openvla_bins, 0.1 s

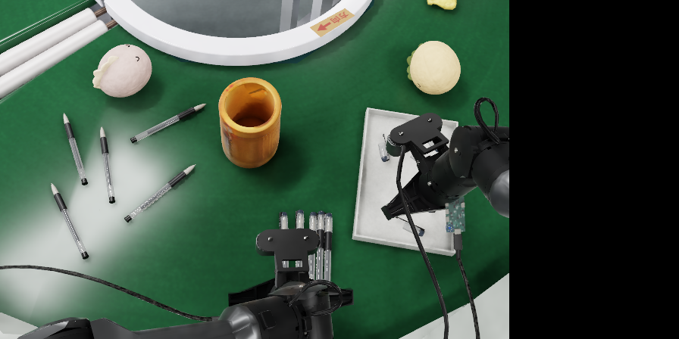R 247 46 868, -6 31 95, -89 41 -19, 25. L 43 177 839, -4 8 100, -100 2 -4, 10. Camera 850, 2 -45 -89

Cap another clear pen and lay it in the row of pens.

130 128 129 129 134 139 81 118 124 124 129 127 125 33
